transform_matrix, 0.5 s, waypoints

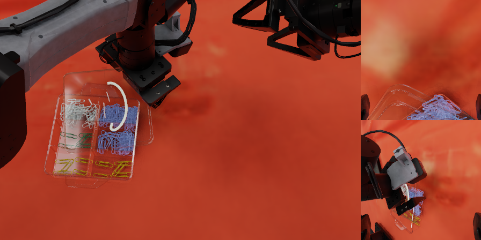R 362 -145 200, 26 73 -64, 9 -68 -73, 94. L 349 42 47, -4 3 -100, -75 -66 1, 97. Camera 3 -8 712, 38 -3 -92, -1 -100 3
right matrix: 0.961 0.095 0.260 0.362 -0.129 -0.676 0.725 -0.145 0.244 -0.730 -0.638 0.200; gripper: 0.094
left matrix: 0.659 -0.751 -0.041 0.349 -0.750 -0.661 0.027 0.042 -0.047 0.013 -0.999 0.047; gripper: 0.097

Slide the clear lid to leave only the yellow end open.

right matrix: 0.961 0.094 0.261 0.362 -0.130 -0.678 0.724 -0.145 0.245 -0.729 -0.639 0.200; gripper: 0.095
left matrix: 0.500 -0.866 -0.016 0.326 -0.866 -0.501 0.005 0.059 -0.013 0.011 -1.000 0.055; gripper: 0.098
